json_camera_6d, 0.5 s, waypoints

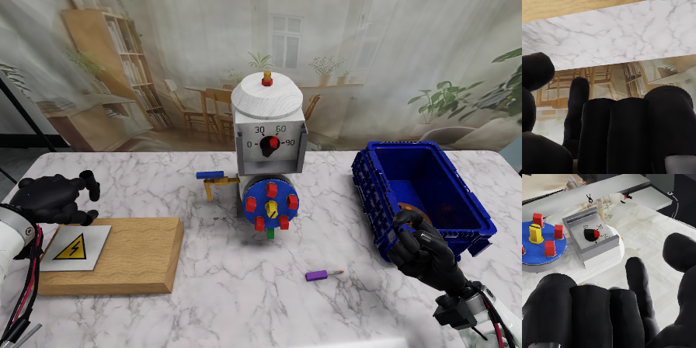R 245 89 431, -51 -66 -55, 40 39 -83, 25, tips -15 -140 196, -4 -166 190, -30 -138 95, -13 -136 83, 2 -128 80. L -359 69 563, 44 40 81, -33 -76 56, 25, tips -32 151 185, -22 173 181, -29 139 86, -18 136 76, 1 130 70. Camera 624, 0 -68 -73
{"right": {"position": [0.245, 0.089, 0.431], "rotation": [-0.764, 0.642, -0.068, 0.399, 0.387, -0.832], "gripper": 0.025, "thumb": [-0.015, -0.140, 0.196], "index": [-0.004, -0.166, 0.190], "middle": [-0.030, -0.138, 0.095], "ring": [-0.013, -0.136, 0.083], "little": [0.002, -0.128, 0.080]}, "left": {"position": [-0.359, 0.069, 0.563], "rotation": [-0.838, 0.507, 0.201, -0.328, -0.763, 0.557], "gripper": 0.025, "thumb": [-0.032, 0.151, 0.185], "index": [-0.022, 0.173, 0.181], "middle": [-0.029, 0.139, 0.086], "ring": [-0.018, 0.136, 0.076], "little": [0.001, 0.130, 0.070]}}

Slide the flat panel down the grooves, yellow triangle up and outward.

{"right": {"position": [0.245, 0.089, 0.431], "rotation": [-0.764, 0.642, -0.066, 0.397, 0.388, -0.832], "gripper": 0.029, "thumb": [-0.015, -0.140, 0.196], "index": [-0.004, -0.166, 0.189], "middle": [-0.030, -0.138, 0.095], "ring": [-0.013, -0.136, 0.083], "little": [0.002, -0.128, 0.080]}, "left": {"position": [-0.409, 0.095, 0.602], "rotation": [-0.447, 0.890, -0.086, -0.653, -0.259, 0.711], "gripper": 0.028, "thumb": [-0.031, 0.151, 0.184], "index": [-0.022, 0.173, 0.181], "middle": [-0.029, 0.139, 0.086], "ring": [-0.018, 0.136, 0.076], "little": [0.001, 0.130, 0.070]}}
